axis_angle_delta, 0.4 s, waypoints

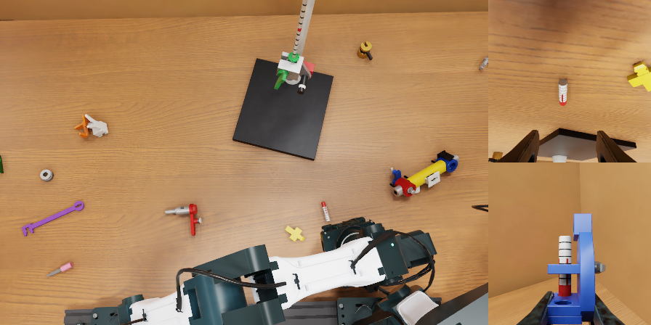R 288 -536 300, 89 -44 5, -44 -90 -5, 25. L 175 -154 74, 48 9 -87, -20 98 -1, 39. Camera 34 43 928, 32 -1 -95, -3 -100 0

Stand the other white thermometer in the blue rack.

right position: 0.0 0.1 -0.4; rotation: 0.45 0.76 0.46 0.5; gripper: 0.0
left position: 0.7 -0.2 -0.9; rotation: 0.77 -0.57 -0.28 0.7; gripper: 4.0
